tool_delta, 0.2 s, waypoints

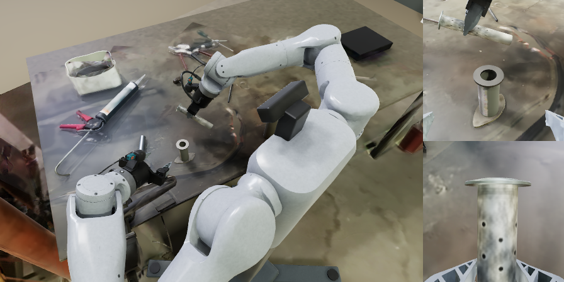R -79 747 698, -45 89 6, 38 13 92, 23. L -157 673 438, 38 50 78, 90 0 -44, 75. Camera 840, 0 80 61, 100 0 0

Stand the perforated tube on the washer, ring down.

R499488488508511466488 L500500500500500500499
